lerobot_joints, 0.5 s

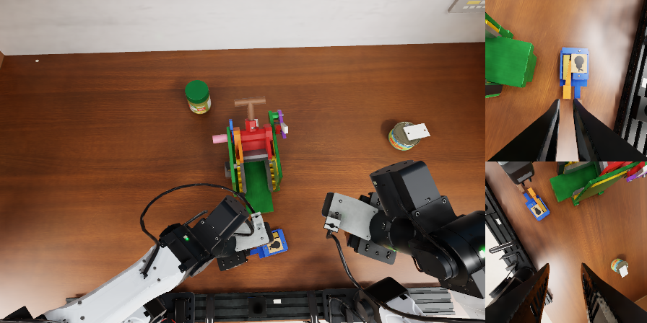R joints 22 55 64 -82 -2 -49, 158 -177 218, 27 15 -95, 92 -34 20, 45. L joints -48 71 31 -27 13 23, 145 29 57, 9 -45 -89, -96 -28 4, 18. Camera 67 31 785, 36 0 -93, -2 -100 -1
{"right_j1.pos": 22.4, "right_j2.pos": 54.5, "right_j3.pos": 64.5, "right_j4.pos": -82.4, "right_j5.pos": -2.2, "right_j6.pos": -48.7, "right_grip.pos": 46, "left_j1.pos": -48.3, "left_j2.pos": 70.8, "left_j3.pos": 31.4, "left_j4.pos": -26.5, "left_j5.pos": 12.6, "left_j6.pos": 22.9, "left_grip.pos": 19}

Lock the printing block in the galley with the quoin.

{"right_j1.pos": 20.4, "right_j2.pos": 54.4, "right_j3.pos": 65.6, "right_j4.pos": -83.0, "right_j5.pos": -2.6, "right_j6.pos": -49.6, "right_grip.pos": 47, "left_j1.pos": -54.6, "left_j2.pos": 74.7, "left_j3.pos": 38.1, "left_j4.pos": -31.2, "left_j5.pos": 3.8, "left_j6.pos": -5.9, "left_grip.pos": 62}
